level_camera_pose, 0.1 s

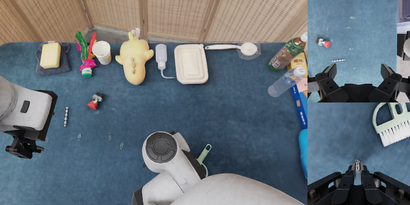R 18 800 77, 0 100 0, 50 0 -87, 7. L -269 529 128, 1 100 -1, -12 -1 -99, 85. Camera 834, 0 93 36, 100 0 0
R505700269500600500550500413007 L433632282501600499488499401085

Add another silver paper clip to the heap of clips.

R505700269500600500550500413003 L433632283501600499489499401085
